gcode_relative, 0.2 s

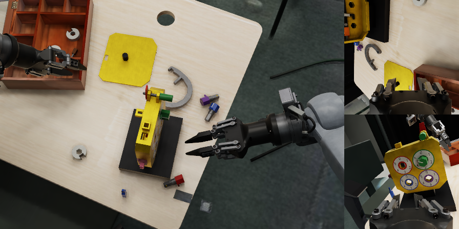R 410 121 89, -49 83 -27, 85 40 -33, 31. L 477 438 89, 40 -48 -78, -28 74 -61, 48. Camera 108 33 1015, 35 15 -92, 40 -92 0

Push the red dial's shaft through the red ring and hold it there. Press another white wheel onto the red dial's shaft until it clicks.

T1 G91 G1 X-1.8 Y-3.1 Z-2.4 A-0.1 B-2.6 C1.7 S31.8
T2 G91 G1 X8.0 Y8.3 Z-1.5 A2.9 B0.1 C-0.3 S49.0
